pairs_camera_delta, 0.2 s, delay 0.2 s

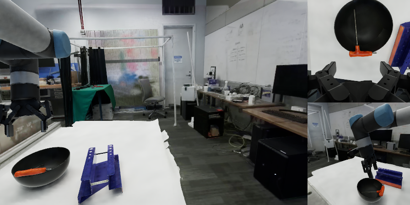R -410 97 491, 14 98 -12, 96 -10 27, 85. Camera 367, -4 -98 -21

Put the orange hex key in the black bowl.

done
